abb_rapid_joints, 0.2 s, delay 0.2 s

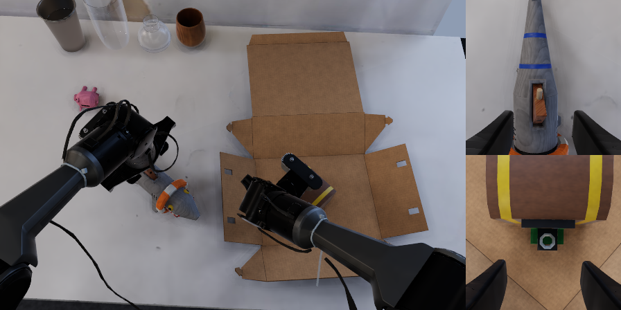R joints 44 104 -66 -24 58 107, 265 -93 72, 27 -24 -93, -69 -72 -1, 55. L joints -30 96 -70 11 58 -85, 330 180 128, 23 10 -97, 78 -62 12, 45. Camera -3 3 857, 44 1 -90, 5 -100 2
T_ROB_R: MoveAbsJ [43.9,103.9,-65.6,-24.3,58.1,107.1], vmax, fine, tool0;
T_ROB_R: g_MoveTo 55.4;
T_ROB_L: MoveAbsJ [-29.9,95.5,-69.5,11.2,57.7,-85.4], vmax, fine, tool0;
T_ROB_L: g_MoveTo 45.4;

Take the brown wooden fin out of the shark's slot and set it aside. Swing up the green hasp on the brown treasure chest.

T_ROB_R: MoveAbsJ [43.4,104.2,-66.1,-24.3,59.5,106.5], vmax, fine, tool0;
T_ROB_R: g_MoveTo 55.7;
T_ROB_L: MoveAbsJ [-30.1,96.2,-69.9,10.4,58.3,-86.0], vmax, fine, tool0;
T_ROB_L: g_MoveTo 44.2;
